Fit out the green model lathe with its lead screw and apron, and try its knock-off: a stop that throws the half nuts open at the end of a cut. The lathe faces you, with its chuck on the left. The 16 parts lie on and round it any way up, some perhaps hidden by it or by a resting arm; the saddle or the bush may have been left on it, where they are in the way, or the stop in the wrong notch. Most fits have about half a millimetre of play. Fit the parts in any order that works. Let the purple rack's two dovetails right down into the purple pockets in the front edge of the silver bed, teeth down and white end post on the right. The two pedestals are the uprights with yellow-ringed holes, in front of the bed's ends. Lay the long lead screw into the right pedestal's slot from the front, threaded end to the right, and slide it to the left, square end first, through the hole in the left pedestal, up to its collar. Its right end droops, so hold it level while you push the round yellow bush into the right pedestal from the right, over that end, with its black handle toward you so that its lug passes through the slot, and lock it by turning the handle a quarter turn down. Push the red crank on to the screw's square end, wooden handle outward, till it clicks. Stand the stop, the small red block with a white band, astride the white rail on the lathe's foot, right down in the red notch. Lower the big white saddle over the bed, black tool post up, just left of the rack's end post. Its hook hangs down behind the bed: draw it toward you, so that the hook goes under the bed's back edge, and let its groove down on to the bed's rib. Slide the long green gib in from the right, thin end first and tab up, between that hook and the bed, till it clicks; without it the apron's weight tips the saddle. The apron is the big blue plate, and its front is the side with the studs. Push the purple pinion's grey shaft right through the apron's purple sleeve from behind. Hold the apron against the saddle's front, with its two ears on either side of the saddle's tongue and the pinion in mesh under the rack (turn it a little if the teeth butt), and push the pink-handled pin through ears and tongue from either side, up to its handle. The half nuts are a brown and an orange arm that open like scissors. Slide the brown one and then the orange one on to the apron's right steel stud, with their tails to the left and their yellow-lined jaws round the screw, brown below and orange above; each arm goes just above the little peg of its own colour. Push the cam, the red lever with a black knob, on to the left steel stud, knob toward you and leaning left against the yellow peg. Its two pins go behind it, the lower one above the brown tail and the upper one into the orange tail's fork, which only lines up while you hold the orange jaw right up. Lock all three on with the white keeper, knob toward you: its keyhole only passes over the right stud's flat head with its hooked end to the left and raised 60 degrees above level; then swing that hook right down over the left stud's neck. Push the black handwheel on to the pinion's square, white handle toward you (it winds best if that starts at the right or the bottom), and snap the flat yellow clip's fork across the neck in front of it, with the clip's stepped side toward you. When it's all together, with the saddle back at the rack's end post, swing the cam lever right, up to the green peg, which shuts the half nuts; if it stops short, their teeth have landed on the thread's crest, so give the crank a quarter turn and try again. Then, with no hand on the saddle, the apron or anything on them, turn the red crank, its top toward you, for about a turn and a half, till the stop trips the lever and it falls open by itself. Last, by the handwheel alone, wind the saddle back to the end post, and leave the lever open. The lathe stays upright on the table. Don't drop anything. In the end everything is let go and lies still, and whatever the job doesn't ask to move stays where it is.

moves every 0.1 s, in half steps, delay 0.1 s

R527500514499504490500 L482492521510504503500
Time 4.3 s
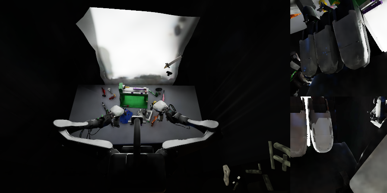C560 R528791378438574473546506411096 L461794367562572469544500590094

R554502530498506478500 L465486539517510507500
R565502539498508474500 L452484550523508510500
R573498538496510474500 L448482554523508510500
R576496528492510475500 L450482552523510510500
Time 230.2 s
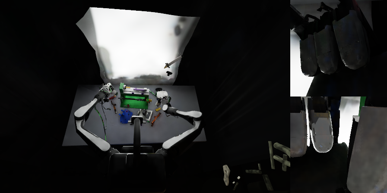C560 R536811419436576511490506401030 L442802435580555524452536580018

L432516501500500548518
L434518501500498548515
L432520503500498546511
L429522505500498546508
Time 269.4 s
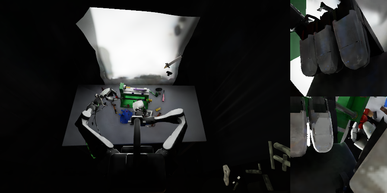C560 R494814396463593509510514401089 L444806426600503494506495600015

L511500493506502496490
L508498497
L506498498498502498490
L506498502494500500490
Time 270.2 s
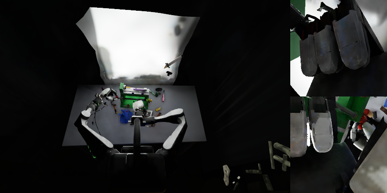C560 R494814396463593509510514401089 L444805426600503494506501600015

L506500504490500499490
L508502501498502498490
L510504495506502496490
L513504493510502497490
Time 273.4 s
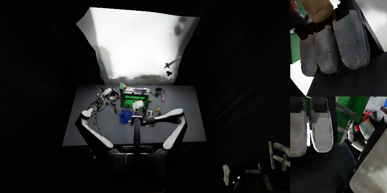C560 R494814396463593509510514401089 L448804426600500493507496600013

L486502505
L488500503
L490500503
L492498503502500502493
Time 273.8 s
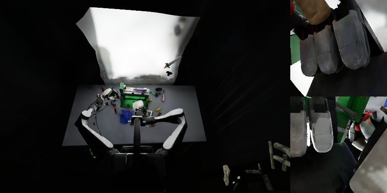C560 R494814396463593509510514401089 L448805426600501494507497600010

L496496504502500500494
L498496502500500500494
L500496502
hold
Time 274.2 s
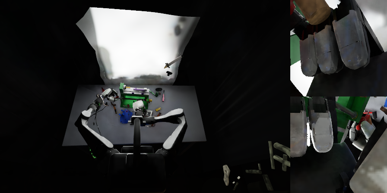C560 R494814396463593509510514401089 L447806426600502493507497600010

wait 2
L486494499500500498494
L472490498500502496494
L453500482505510508494
L441514465508516523494
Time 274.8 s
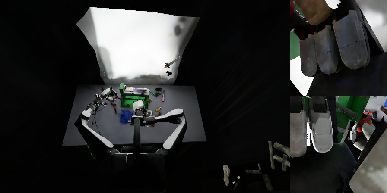C560 R494814396463593509510514401089 L443805424600502490510497599010

L456512468506512521494
L456510467506512521494
L455512456506518523494
L463512461503516518494
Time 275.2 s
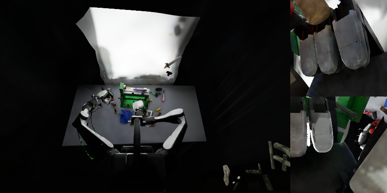C560 R494814396463593509510514401089 L434808417596519480521494598010

L459512463505514518494
L453514458506518523494
L461508465505514518494
L457510465505514518494
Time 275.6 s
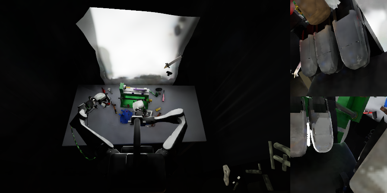C560 R494814396463593509510514401089 L426812409590533471532496595010

L451512456506518523494
L459510463504514520494
L463510465503512518494
L465512465505514516494
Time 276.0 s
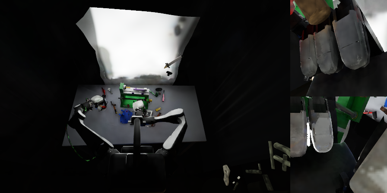C560 R494814396463593509510514401089 L418814402581546464542497591010

L466514467505514516494
L479508480501508508494
L494514494
L500524500
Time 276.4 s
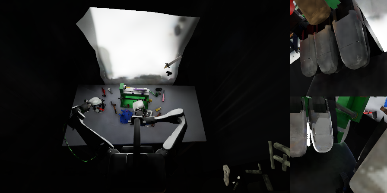C560 R494814396463593509510514401089 L414816398575552460548499588010

L500528500
L502526498
L502520500500498500494
L502512502
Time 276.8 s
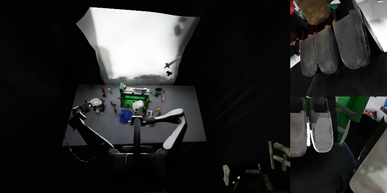C560 R494814396463593509510514401089 L414820398576552460547499588010

L500512500
L498514500
L500518500
L500514500
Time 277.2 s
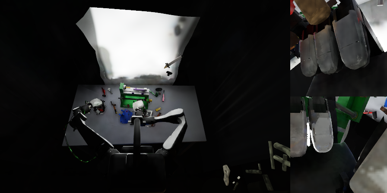C560 R494814396463593509510514401089 L414822398576552461547498588010

L500510498
L502510496
L502510496
L500510496
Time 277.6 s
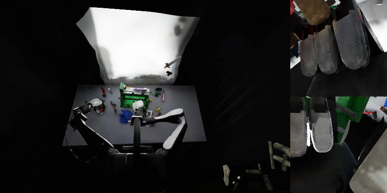C560 R494814396463593509510514401089 L414822399576552461547497588010

L500510496
L500510496
L500508496
L500508496
L500506496
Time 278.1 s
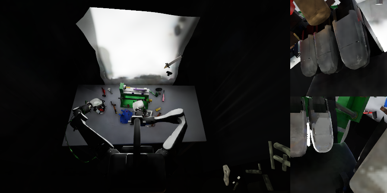C560 R494814396463593509510514401089 L414822399576552461547497588010

L500506496
L500506496
L500504498
L500504498
L500504498
L500504498
L500504498
L498504498
L500504498
L500504498
L500504498
L500504498
L498504498500500500528
L500504498500500500528
L500504496498500500519
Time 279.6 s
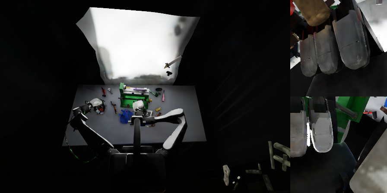C560 R494814396463593509510514401089 L413823400576553463546497589019

L503500492498502498512
L504498494498502498508
L504494500500502498506
L504496500502502498505
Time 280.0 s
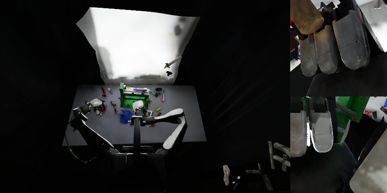C560 R494814396463593509510514401089 L413824399576553461546498589027

L502496500502502498505
L502496502
L500496504
L500496504
